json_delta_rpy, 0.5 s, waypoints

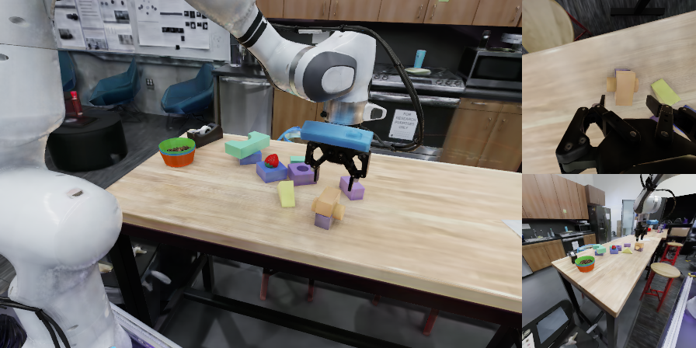R 492 -285 102, -1 -1 -100, 3 100 -1, 81. Camera -141 -401 478, 78 38 -49, 45 -89 2

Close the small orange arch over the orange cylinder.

{"arm": {"position": {"x": -7.4, "y": 2.5, "z": 50.4}, "rotation": {"roll": -0.1, "pitch": 0.9, "yaw": -1.2}, "grip": 1.00}}
